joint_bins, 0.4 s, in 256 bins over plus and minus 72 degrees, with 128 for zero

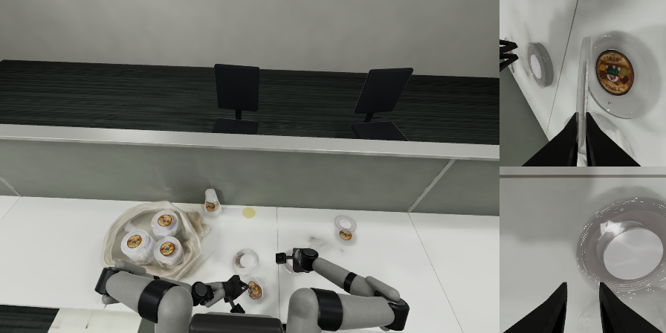R joints -37 69 -63 -124 -16 45 -57, 354 -234 73, 1 -1 -100, 100 0 1, 27. L joints -51 55 -106 -120 -53 16 -2, 252 -3 92, 33 -69 -65, -28 58 -76, 6. Camera -101 -22 1197, 69 3 -72, 6 -100 2

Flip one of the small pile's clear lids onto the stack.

134 123 129 136 126 124 131 63 129 128 128 130 128 127 128 58
